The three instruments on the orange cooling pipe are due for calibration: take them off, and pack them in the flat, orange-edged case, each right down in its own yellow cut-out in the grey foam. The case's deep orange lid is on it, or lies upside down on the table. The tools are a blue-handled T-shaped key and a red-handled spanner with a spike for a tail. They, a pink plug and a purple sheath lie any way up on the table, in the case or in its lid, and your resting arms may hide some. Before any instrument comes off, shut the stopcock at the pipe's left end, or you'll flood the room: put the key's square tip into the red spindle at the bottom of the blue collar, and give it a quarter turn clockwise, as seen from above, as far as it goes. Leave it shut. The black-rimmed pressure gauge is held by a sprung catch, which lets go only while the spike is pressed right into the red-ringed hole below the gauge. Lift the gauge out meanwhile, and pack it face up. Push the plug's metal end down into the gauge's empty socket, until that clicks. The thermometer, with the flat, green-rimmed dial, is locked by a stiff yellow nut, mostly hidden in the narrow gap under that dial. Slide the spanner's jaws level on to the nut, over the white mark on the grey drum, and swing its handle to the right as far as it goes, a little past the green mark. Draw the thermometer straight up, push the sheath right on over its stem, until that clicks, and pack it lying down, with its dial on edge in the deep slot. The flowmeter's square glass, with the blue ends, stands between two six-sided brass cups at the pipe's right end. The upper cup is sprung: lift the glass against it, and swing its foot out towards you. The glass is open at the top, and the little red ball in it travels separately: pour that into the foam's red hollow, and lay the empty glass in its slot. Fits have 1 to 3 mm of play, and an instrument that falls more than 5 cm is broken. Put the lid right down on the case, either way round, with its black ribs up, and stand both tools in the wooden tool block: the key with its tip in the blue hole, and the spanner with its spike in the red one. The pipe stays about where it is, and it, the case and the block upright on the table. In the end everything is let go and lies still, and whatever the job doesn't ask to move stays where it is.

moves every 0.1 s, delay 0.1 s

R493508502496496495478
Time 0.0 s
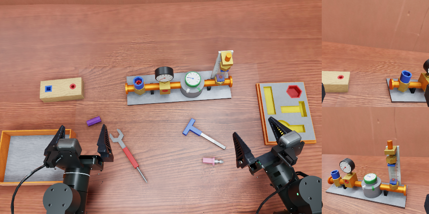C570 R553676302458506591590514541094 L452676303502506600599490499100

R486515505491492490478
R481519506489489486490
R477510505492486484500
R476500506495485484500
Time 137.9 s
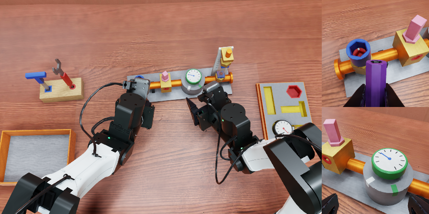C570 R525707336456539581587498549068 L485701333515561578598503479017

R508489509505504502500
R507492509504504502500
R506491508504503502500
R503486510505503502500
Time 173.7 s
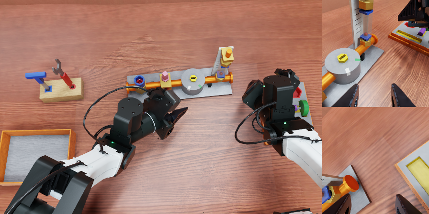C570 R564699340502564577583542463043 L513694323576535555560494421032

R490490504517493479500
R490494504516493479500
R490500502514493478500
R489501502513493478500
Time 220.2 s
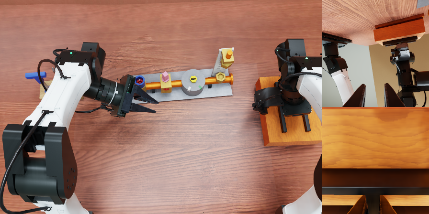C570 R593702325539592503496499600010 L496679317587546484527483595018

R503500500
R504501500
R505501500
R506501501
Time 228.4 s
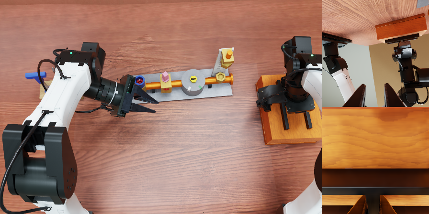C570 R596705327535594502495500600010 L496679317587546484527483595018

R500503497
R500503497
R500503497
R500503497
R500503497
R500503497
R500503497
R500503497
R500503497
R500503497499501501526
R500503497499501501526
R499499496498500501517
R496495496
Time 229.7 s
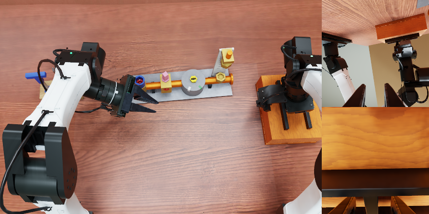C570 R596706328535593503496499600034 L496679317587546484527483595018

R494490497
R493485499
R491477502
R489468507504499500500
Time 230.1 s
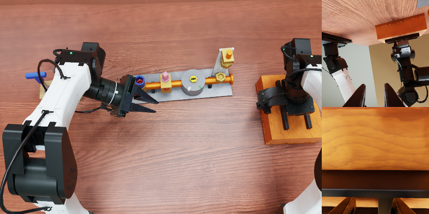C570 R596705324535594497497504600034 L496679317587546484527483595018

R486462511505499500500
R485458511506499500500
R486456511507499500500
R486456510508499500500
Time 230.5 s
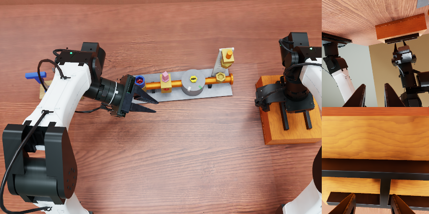C570 R593699325535593495497506600034 L496679317587546484527483595018

R489463509508499500500
R492470509508499501500
R495476507507498501500
R495479506506498501500
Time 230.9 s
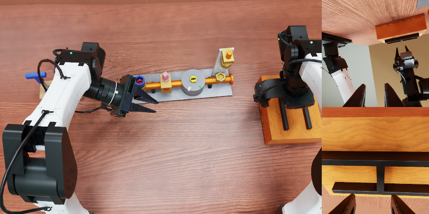C570 R591695326536593496498505600034 L496679317587546484527483595018

R495479506506498501500
R495479506506498501500
R495482505506498501500
R496489503503498501500
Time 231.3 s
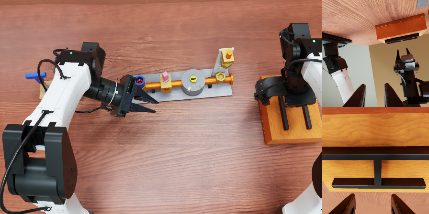C570 R591690327536593501497500600034 L496679317587546484527483595018

R497497501
R498501501
R498502500
R498502500
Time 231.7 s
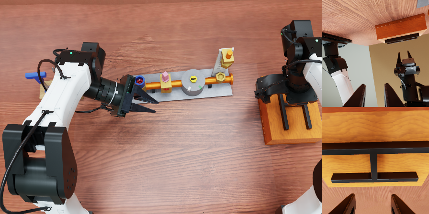C570 R590689327535593502496499600034 L496679317587546484527482595018

R499502500
R499502500
R500502500
R500502500
R500502500
R500502500
R500502500
R500502500
R500502500
R500502500
R500502500
R500502500
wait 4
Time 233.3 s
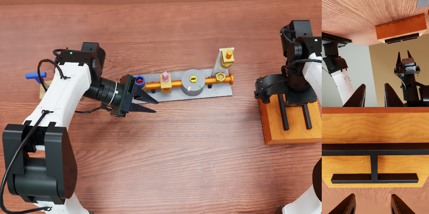C570 R590689327535594502496500600034 L496679317587546484527482595018

hold
hold
hold
hold
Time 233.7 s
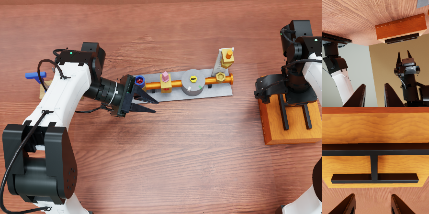C570 R590689327535594502496500600034 L496679317587546484527482595018

done
